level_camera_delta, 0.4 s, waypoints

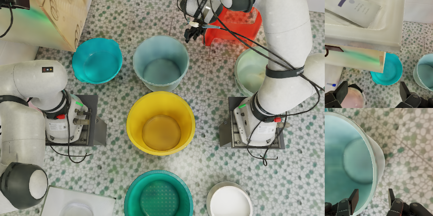R 157 1148 728, -26 95 -15, 82 31 48, 54. L -482 632 525, 0 87 49, 100 2 -3, 89. Camera 1457, 0 96 27, 100 0 0

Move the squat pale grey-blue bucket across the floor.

R493515502500501500501
